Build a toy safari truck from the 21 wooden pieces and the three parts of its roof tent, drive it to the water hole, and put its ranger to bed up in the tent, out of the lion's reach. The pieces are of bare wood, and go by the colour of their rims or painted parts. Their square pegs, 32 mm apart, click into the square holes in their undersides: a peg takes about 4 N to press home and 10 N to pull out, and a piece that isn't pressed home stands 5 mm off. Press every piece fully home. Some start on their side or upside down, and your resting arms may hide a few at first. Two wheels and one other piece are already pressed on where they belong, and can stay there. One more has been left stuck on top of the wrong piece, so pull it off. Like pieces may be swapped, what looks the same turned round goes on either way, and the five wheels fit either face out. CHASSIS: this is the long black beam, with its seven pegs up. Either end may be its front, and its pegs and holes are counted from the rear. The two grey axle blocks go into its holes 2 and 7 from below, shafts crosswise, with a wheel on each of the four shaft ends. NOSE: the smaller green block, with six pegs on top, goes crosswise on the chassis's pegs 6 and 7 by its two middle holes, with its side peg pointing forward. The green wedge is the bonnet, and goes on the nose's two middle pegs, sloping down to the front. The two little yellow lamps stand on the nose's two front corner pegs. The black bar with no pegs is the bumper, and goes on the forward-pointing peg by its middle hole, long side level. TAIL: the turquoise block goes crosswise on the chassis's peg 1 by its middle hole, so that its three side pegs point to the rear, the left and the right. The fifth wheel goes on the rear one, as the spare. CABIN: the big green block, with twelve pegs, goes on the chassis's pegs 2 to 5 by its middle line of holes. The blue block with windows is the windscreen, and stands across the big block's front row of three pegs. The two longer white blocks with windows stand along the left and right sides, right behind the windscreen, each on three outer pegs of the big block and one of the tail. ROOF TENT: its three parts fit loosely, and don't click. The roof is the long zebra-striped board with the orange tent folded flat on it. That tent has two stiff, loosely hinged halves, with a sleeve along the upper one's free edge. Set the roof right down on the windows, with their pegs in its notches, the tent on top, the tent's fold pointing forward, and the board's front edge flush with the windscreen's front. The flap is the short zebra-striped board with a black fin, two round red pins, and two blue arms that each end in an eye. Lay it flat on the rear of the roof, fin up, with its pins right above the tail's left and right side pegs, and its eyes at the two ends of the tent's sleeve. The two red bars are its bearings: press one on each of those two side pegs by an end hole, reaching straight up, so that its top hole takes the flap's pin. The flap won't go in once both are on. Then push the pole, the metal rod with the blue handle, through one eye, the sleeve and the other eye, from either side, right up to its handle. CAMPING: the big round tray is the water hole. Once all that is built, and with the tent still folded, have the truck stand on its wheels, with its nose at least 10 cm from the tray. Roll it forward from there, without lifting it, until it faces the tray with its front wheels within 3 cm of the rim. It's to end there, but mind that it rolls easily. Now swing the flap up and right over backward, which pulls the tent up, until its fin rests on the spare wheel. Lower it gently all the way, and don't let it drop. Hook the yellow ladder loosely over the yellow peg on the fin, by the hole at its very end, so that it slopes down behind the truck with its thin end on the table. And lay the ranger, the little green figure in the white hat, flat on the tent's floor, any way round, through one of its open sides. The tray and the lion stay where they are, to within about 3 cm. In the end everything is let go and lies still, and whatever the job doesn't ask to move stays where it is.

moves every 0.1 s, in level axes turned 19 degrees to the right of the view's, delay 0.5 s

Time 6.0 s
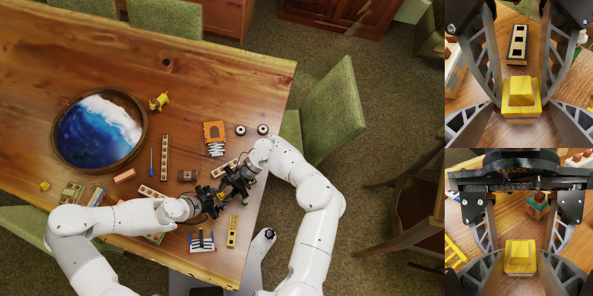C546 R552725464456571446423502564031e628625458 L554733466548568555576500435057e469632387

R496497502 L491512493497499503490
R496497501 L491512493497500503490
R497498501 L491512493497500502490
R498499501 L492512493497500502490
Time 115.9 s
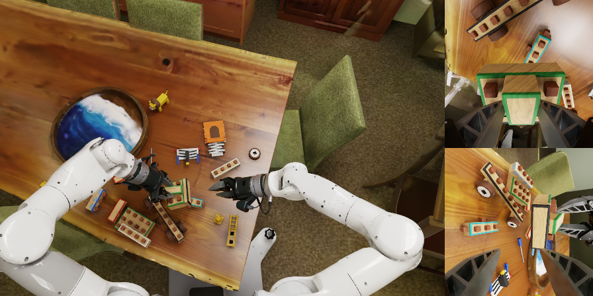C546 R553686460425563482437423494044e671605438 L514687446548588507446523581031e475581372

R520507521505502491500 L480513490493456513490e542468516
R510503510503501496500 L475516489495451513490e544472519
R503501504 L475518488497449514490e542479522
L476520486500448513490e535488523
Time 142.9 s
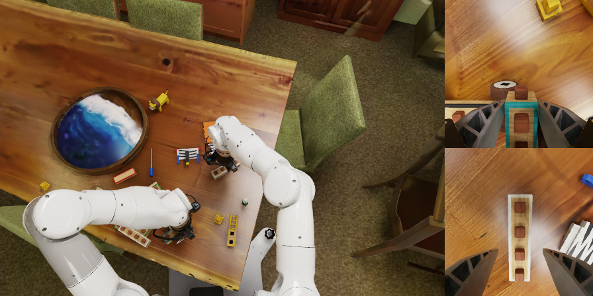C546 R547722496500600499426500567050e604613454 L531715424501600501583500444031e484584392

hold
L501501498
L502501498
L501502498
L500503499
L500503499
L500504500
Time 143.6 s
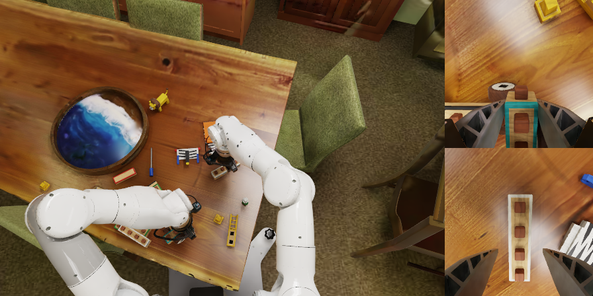C546 R547722496500600499426500567050e604613454 L531715424501600501583500444031e486583393

L500505501
L499506501e505499505
L499504501e504498503
L498502499
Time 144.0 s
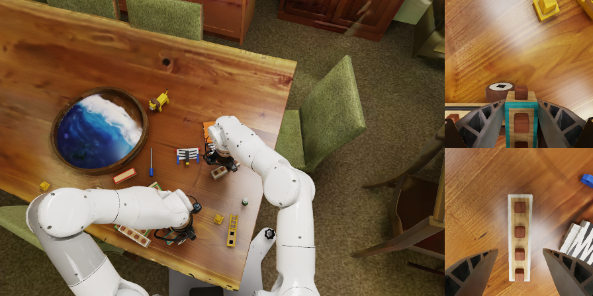C546 R547722496500600499426500567050e604613454 L531716423501600501583500444031e486584394

L498501499
hold
hold
hold
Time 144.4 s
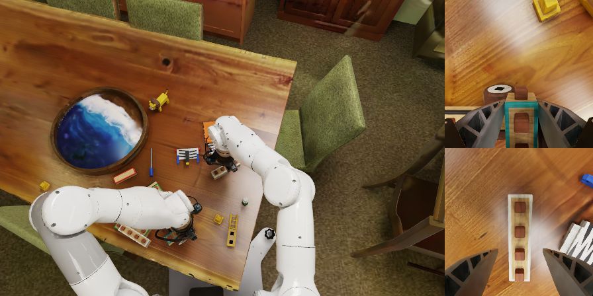C546 R547722496500600499426500567050e604613454 L532717424501600501583500444031e487584394

hold
hold
L499495499
L499489499
L500491500
L501497500
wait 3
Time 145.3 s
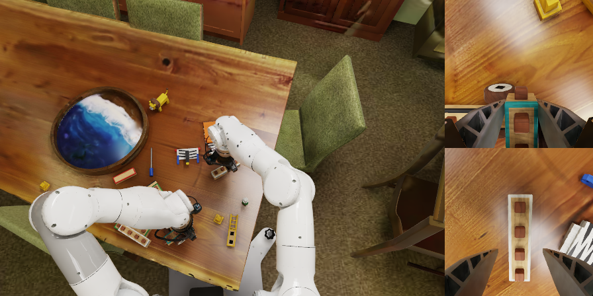C546 R547722496500600499426500567050e604613454 L531715424500600501583500444031e487583394

L501502500503501496490
L500503501508501493490
L499504499505500496490
L499504497
L499503501
L499503501
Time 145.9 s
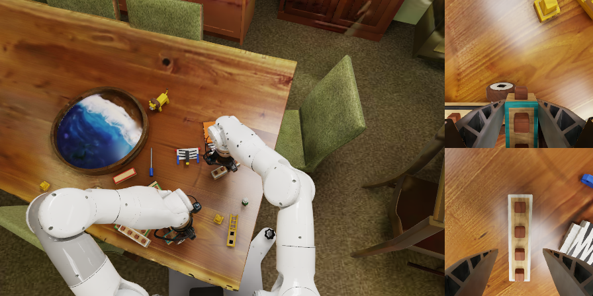C546 R547722496500600499426500567050e604613454 L531715425503600504582500443031e485583392

L499502501
L498502500
L497502500
L497502499
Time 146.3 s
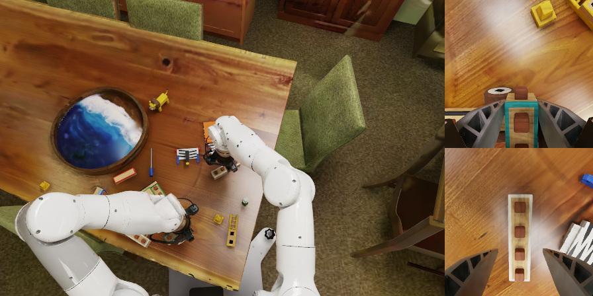C546 R547722497500600499426500567050e604613454 L531716424507599507582499443031e481585389

L499503498
L500503496
L500503497
L500503498
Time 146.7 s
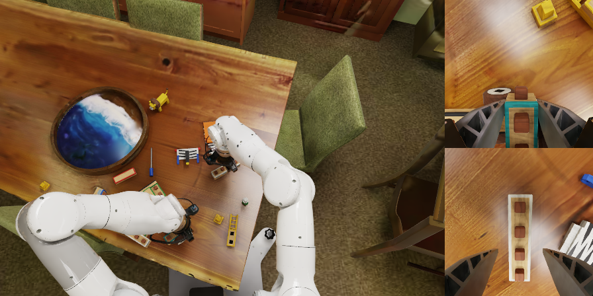C546 R547722497500600499426500567050e604613454 L531717424507599508582499443031e481585389

L499503499
L499503498
L499502498
L499502498
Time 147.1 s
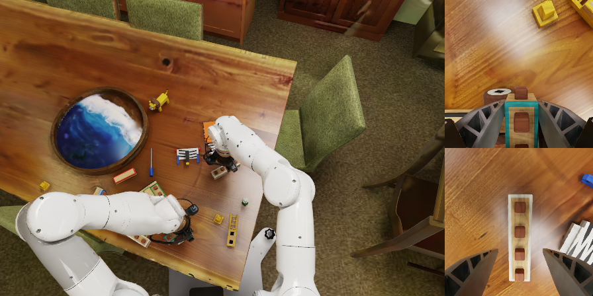C546 R547722497500600499426500567050e604613454 L531717424507599509582500443031e481585389

L499502498
L499502498
L499502498
L499502498
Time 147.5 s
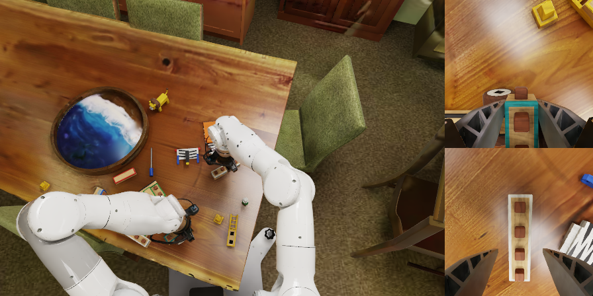C546 R547722497500600499426500567050e604613454 L531717424507599509582499443031e481585389

L499496498
L499490498
L500485500
L500484501
L500491501
L501497501
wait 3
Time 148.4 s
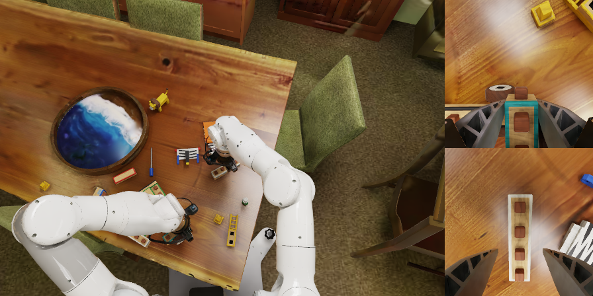C546 R547722497500600499426500567050e604613454 L531712423506600508582499443031e481583387

hold
L500504501502500498490
L499509503505500497490
L498512500503500498490
L499512498
L499507500
L498502501
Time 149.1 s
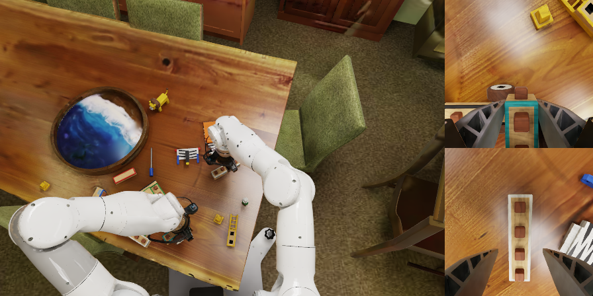C546 R547722497500600499426500567050e604613454 L531712424507599510582499443031e480583385

L498500502
L499500502
L499500502
L499500501
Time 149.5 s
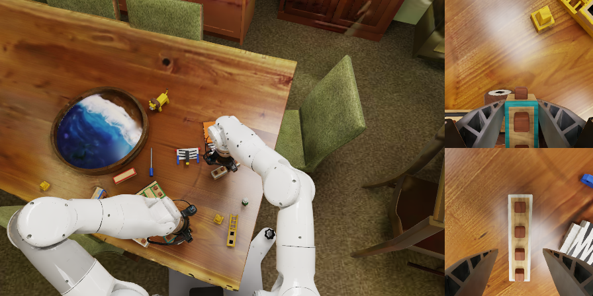C546 R547722497500600499426500567050e604613454 L531716424510599512582499443031e478585385

L499500501
hold
hold
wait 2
L499500500501500500490
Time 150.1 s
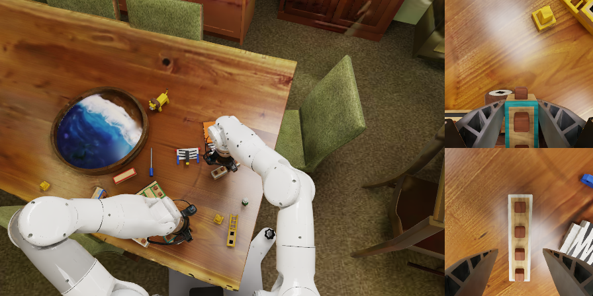C546 R547722497500600499426500567050e604613454 L531716425509599512582500443031e478585385

hold
L500502499
L500504500
L500505500
L500506500
L500504500
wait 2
